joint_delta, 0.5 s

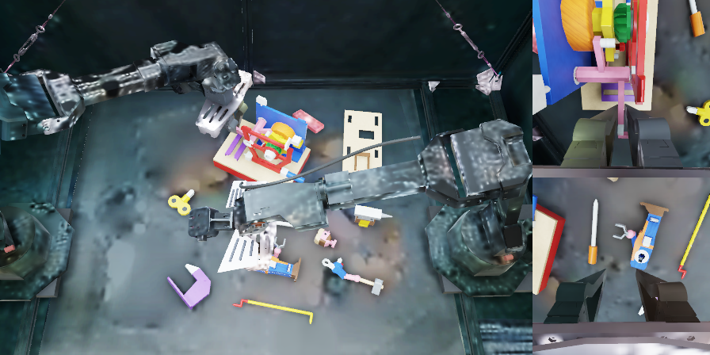R joints 4 22 -7 -9 76 8, -6 -21 119, 15 -1 -99, -99 1 -15, 35. L joints 30 28 -14 -3 72 -121, 238 35 111, -2 -8 -100, -88 47 -2, 6. Camera -313 -21 961, 45 -1 -89, -1 -100 1

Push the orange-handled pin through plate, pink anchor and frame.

R458626379477577522501 L500500500500500500497
